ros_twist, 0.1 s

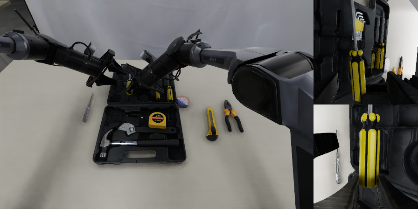R 427 47 81, 8 66 -75, 3 -75 -66, 21. L 468 101 108, 28 -74 -61, 6 -62 78, 54. Camera 17 -23 472, 66 -3 -75, 0 -100 4

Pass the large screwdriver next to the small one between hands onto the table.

right_twist: {linear: {x: -0.003, y: 0.006, z: -0.002}, angular: {x: 0.02, y: 0.04, z: 0.00}}
right_gripper: {position: 0.000}
left_twist: {linear: {x: 0.001, y: -0.036, z: -0.023}, angular: {x: 0.03, y: 0.02, z: -0.01}}
left_gripper: {position: 0.055}
